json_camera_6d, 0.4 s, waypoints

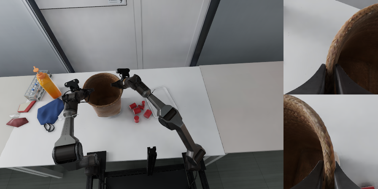R -143 -67 1031, -46 1 89, 88 -12 46, 12. L -363 -10 975, -11 -14 98, 93 -36 6, 14. Camera 1057, -3 -56 -83
{"right": {"position": [-0.143, -0.067, 1.031], "rotation": [-0.114, -0.992, -0.046, 0.882, -0.123, 0.455], "gripper": 0.012}, "left": {"position": [-0.363, -0.010, 0.975], "rotation": [-0.349, -0.922, -0.168, 0.930, -0.363, 0.057], "gripper": 0.014}}

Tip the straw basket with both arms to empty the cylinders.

{"right": {"position": [-0.146, -0.066, 1.024], "rotation": [-0.042, -0.999, -0.001, 0.878, -0.038, 0.477], "gripper": 0.000}, "left": {"position": [-0.361, -0.001, 0.985], "rotation": [-0.331, -0.935, -0.124, 0.937, -0.341, 0.070], "gripper": 0.012}}
